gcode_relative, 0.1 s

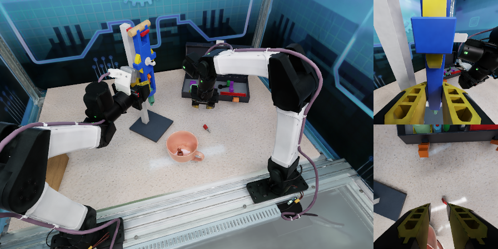R 354 -150 107, 26 -4 -97, -35 -94 -5, 31. L 363 61 259, 70 -72 1, -72 -70 0, 22. Camera -225 73 694, 64 -17 -75, -26 -96 0

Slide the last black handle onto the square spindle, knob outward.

T1 G91 G1 X12.5 Y-8.5 Z0.0 A-0.5 B-0.5 C-1.9 S30.3
T2 G91 G1 X0.0 Y0.0 Z0.0 A0.0 B0.0 C0.0 S0.0
